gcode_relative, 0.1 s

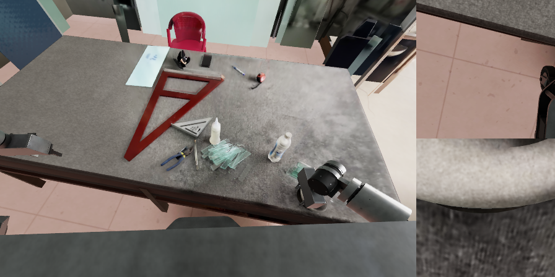R 309 -447 20, -1 -4 -100, -100 6 1, 70. L 415 562 266, 24 0 -97, 0 -100 0, 78. Base. Camera 84 -4 849, 55 -3 -83, -3 -100 2

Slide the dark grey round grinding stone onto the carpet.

T1 G91 G1 X-1.7 Y-2.3 Z0.6 A0.2 B-0.2 C0.0 S69.7
